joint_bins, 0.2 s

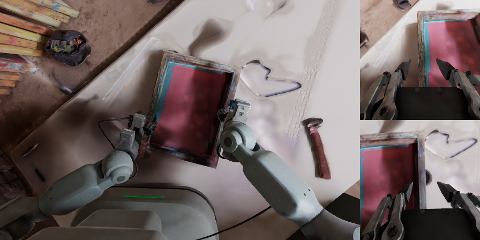R joints -54 25 -19 108 105 -20 52, 367 -345 233, 33 -9 -94, -26 -97 0, 66. L joints 61 -65 29 -105 -52 28 -54, 362 -2 227, 62 -16 -77, -25 -97 -1, 66. Camera 299 -198 1147, 4 7 -100, 0 -100 -7

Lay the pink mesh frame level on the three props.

128 128 128 128 128 128 128 168 127 128 129 128 127 127 128 167
